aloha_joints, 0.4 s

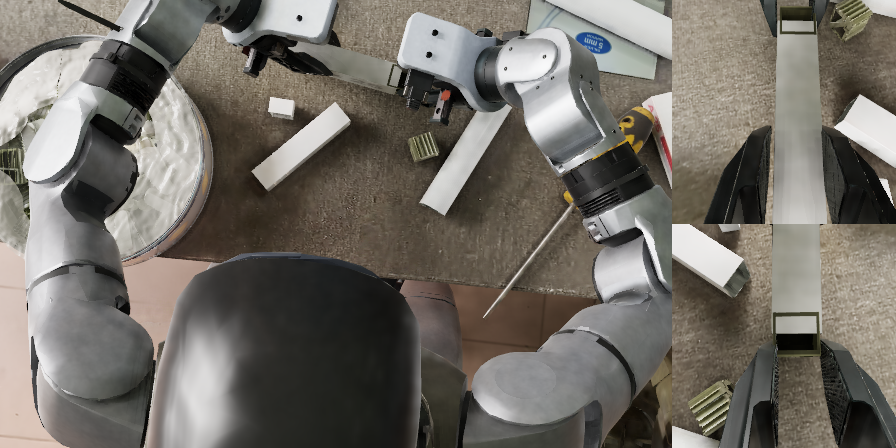R joints -46 -44 39 5 17 33 57, 294 -65 47, 10 63 -77, 98 -17 -2, 21. L joints -61 30 -42 41 -9 3 -78, 309 16 55, -14 -70 -70, -98 18 1, 25. Camera 89 -9 816, 7 0 -100, 9 -100 0
[-1.064, 0.523, -0.733, 0.709, -0.149, 0.046, -1.353, 0.30, -0.811, -0.768, 0.675, 0.093, 0.293, 0.582, 1.000, 0.26]

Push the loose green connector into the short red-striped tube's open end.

[-1.064, 0.522, -0.733, 0.710, -0.149, 0.050, -1.351, 0.00, -0.810, -0.768, 0.675, 0.090, 0.293, 0.582, 0.996, 0.51]
